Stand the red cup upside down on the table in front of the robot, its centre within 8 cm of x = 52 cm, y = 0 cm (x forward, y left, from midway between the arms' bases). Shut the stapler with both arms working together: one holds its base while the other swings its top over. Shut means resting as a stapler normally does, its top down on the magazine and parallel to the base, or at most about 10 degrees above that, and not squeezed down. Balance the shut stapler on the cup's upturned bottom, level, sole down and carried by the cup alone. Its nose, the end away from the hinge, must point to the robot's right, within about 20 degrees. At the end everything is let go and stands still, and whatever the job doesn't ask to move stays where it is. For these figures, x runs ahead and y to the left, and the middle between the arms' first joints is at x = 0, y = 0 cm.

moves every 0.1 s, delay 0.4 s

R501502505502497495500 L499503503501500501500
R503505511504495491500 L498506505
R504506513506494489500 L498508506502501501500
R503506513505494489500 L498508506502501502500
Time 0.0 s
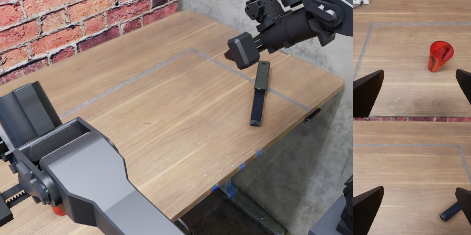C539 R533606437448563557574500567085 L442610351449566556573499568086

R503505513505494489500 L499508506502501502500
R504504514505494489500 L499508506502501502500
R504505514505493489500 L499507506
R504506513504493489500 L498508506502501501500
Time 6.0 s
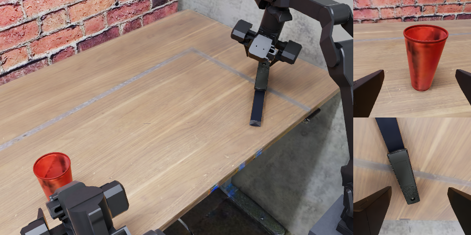C539 R561650493497594533413481545066 L444650372446530579582499557086

R505508508499494496500 L502505502
R504505506499496497500 L501503501
R503506505500497497500 L501502501
R503508504500498498500 L501502501
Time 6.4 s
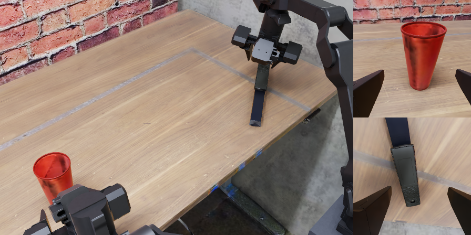C539 R563654496499595531408487538066 L445652372446528580583499556086

R502508504500498498500 L501502501501501501500
R503507504499498498500 L501502501
R502505504 L501502500
R502505503500498498500 L500502500
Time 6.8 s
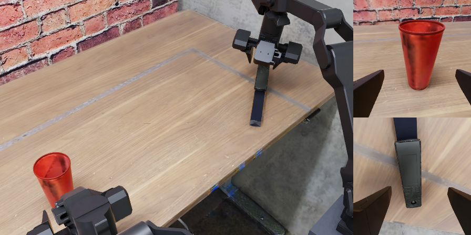C539 R564657498501596529406491533066 L445653373446526580583499556086

R502505503 L500502500501500500500
R502505503
R501503503500499499500 L501501501
R502503502 L500501501
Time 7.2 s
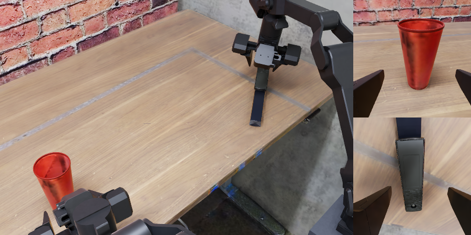C539 R565660499502596528405493531066 L445654373446525581583500555086

R502503502500499499500 L500501501
R501503502 L500501500501500501500
R501504502500499498500 L500500501
R501503503 L500501500
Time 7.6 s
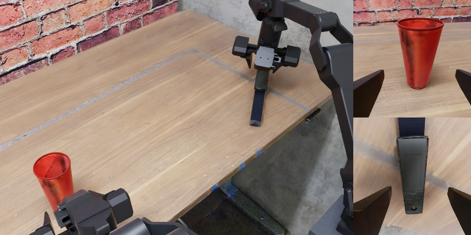C539 R565662500503596528405495529066 L446655373447524581583499555086

R502503503500499499500
R502504503499498499500 L500501500
R501502502 L500501501
R502503502 L501501501501501500500
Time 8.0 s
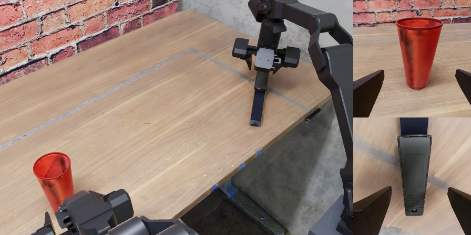C539 R566663501505596528404496528066 L446655373447523581583499555086

R501502502
hold
hold
hold
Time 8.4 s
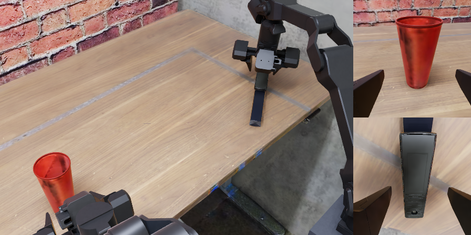C539 R566665502505596527403498526066 L446656373447523581583499555086

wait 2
R500501500 L497504503
R500500501 L495509507501500501500
R501502501 L494510509502500502500
R501502501 L494510508
R501502501 L494510508502500502500
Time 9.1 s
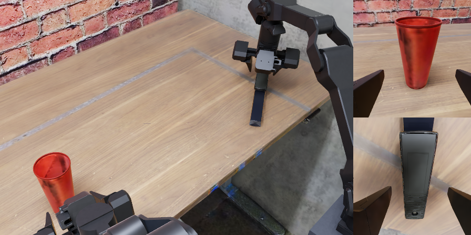C539 R566666502505596527403498526066 L446656373447523582584499555086

R500502501 L496509507
R501503501 L495506508502500501500
R501503501 L494507510502500501500
R501502501 L493508510
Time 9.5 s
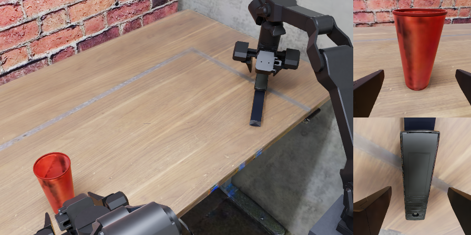C539 R567666502505596527404498526066 L444660376447520582584499555086

R500503501499500500500 L494508509502500502500
R500503501 L494507509
L495506508
R501501501 L497503505
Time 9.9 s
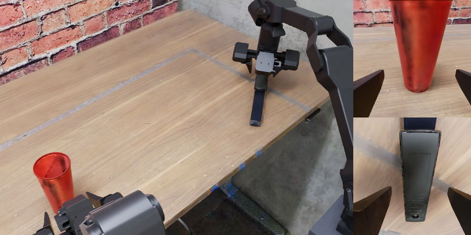C539 R567667502505596527404498526066 L442664380446518583584499554086

R501502501 L497502505501500501500
R501503502500500501500 L496501506
R501504501 L496502507501500501500
R501504501 L496502506
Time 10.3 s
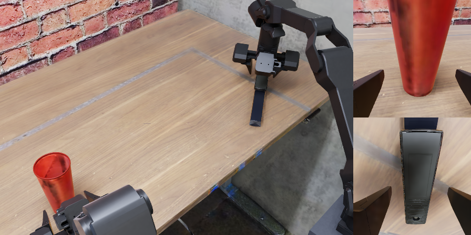C539 R567668503506596527404498526066 L440667383446516583584499554086

R501503501 L496501506501500501500
R500503501499500500500 L497501506
R500503501 L497502505
R500502501 L497501504501500500500
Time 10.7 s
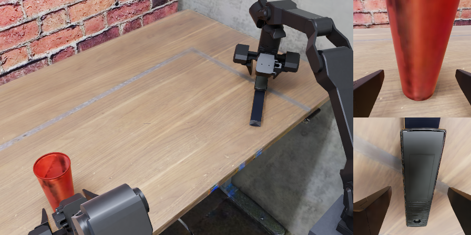C539 R567670503504596526404497527066 L438668385446514583584499554086

R501501501 L498501504
R501502501 L497501504501499501500
R501502501500500501500 L497500504
L498500502
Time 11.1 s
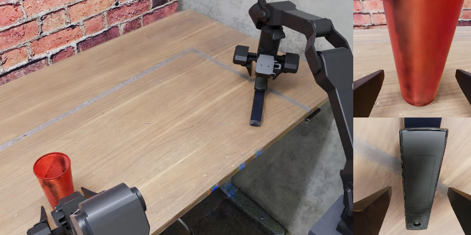C539 R567671503505597525404498527066 L437669387446513583584499554086

R501501500 L499500503
R501501501 L498502503
R500502501 L497501504501500500500
R499501501 L497501504
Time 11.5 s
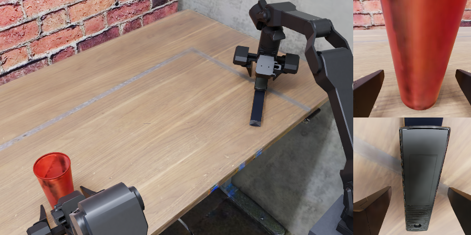C539 R568671503504597526404497526066 L436669388446512583584500555086

R501502501499500500500 L497501504
R501502501 L498501504
R500501501500500501460 L498500502501500501460
R500500500500500500460 L500500501501501501460
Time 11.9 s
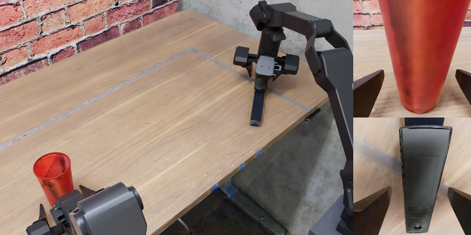C539 R568672504504597525404497526066 L436670389446512583584500555086

R501500500500500500460 L501500501500501500460
R500499500500500500466 L500500501500500500460
R501499500500501500467 L500499500500500500460
R500499501500500500467 L499500500500500500460
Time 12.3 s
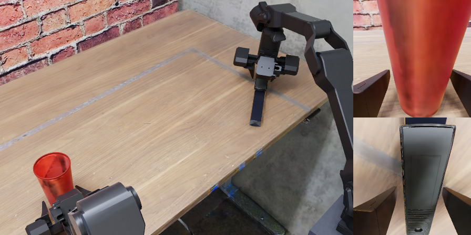C539 R568673504503597525404497526044 L435670390446511583584499555063

R499500500500500500467 L500500500500500500460
hold
hold
hold
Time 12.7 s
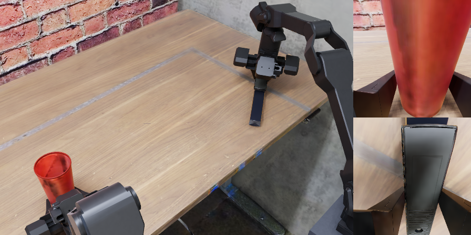C539 R568673504503597524404497526033 L435670390446511583584499555053

hold
hold
hold
hold
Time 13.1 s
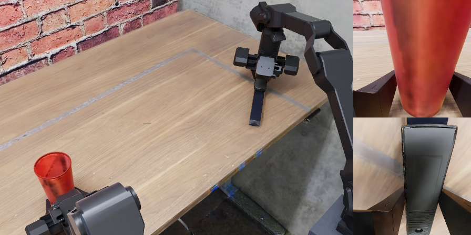C539 R568673504503597524404497527033 L435670390446511583584499555053

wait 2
R499494498 L500494500
R497490495499502501490 L500488500
R496487493 L499485500
R495486494500502502490 L500485500
R496487494500502501490 L500485501
R497489494499502501490 L499485500
R496489493499502501490 L500485500
R495488493499503502490 L500485500
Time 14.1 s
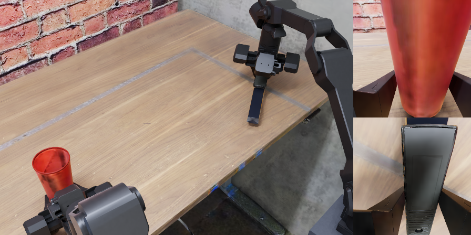C539 R567669502503597523404496529033 L435666390446511583584499555053

R494488492499503501490 L500485500
R495489492499503501490 L500485500
R494488492500502501490 L500484500
R495489493500502502490 L500487500
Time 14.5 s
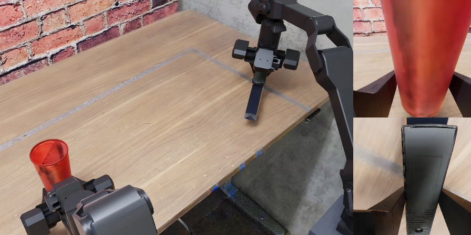C539 R565665499503597522405496532033 L435660391446511583584499554053

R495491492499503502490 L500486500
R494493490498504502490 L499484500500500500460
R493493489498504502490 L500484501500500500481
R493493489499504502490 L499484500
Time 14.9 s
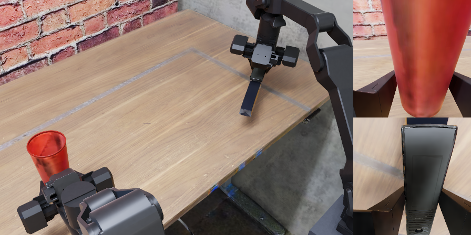C539 R563660496502598521407494536033 L435655391446511583584499554046

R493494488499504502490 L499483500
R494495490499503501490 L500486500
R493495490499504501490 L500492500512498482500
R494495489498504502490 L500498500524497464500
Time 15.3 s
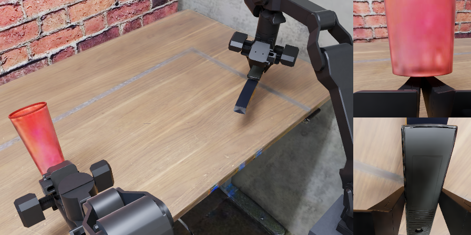C539 R561657492501598519409493541033 L435649391446512583584499554000

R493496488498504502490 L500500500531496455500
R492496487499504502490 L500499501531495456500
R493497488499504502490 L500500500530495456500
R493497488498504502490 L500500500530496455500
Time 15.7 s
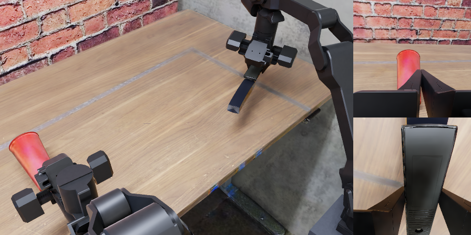C539 R558655488501598518411492546033 L435645391446511583581482555000

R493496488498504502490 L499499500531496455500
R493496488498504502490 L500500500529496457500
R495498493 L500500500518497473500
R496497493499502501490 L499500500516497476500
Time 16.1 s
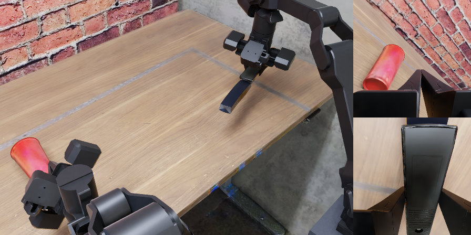C539 R555653483499599516414491551033 L434644391445510583544419539000

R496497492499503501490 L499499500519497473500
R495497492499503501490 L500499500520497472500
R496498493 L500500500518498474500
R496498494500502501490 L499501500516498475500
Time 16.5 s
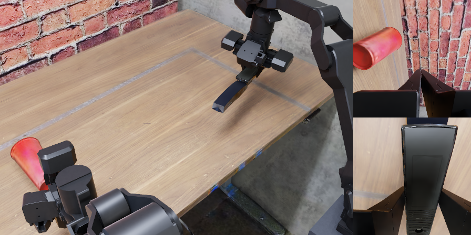C539 R553652479498599514417491555033 L434645390445510583496401510000

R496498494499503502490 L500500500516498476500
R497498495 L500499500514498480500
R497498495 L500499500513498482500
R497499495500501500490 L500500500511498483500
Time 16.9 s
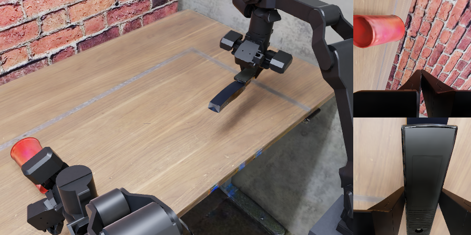C539 R552650476498599513419491558033 L434644390444510582460410484000

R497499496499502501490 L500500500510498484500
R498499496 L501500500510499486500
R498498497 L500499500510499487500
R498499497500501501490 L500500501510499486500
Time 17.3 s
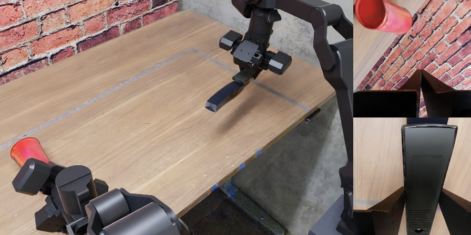C539 R550650474497599512421490560033 L434645390444510582438429467000

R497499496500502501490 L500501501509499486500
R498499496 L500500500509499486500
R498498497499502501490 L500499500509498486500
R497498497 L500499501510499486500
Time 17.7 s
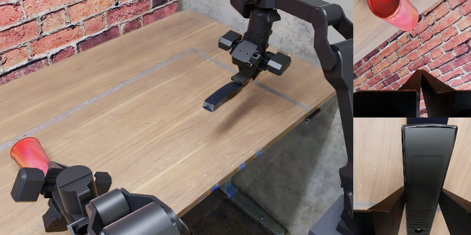C539 R549649473496599512422490561033 L434645390444510582427448456000

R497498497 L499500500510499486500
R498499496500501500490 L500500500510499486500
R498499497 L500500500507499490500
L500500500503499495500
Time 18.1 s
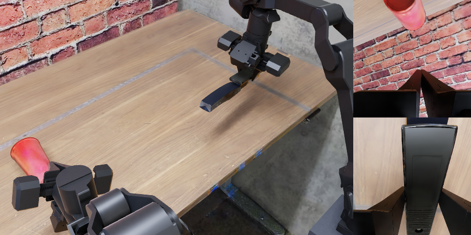C539 R548648471496599511423489563033 L434645390444511582420469449000

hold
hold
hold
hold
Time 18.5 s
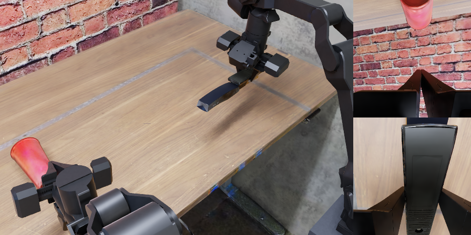C539 R547648470496599511424489564033 L434645390444511582417488445000

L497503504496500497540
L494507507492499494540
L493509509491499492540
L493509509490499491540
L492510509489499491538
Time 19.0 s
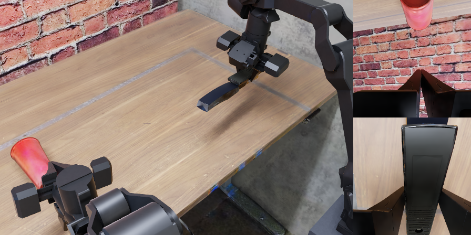C539 R547648470495599511424489564033 L433645391444512582417488445004

L493509508490499492526
L494508507490499492500
L494509507490499491500
L494509506490499492500
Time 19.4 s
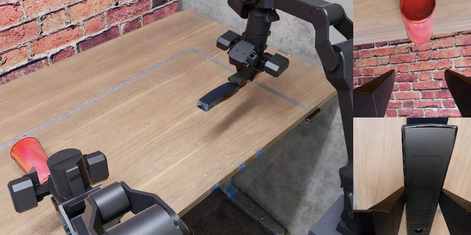C539 R547648470495599511424489564033 L431649394445529578417490445070

L494509505491499492500
L495509505491499493500
L496507505491499493500
L498506504493500495500
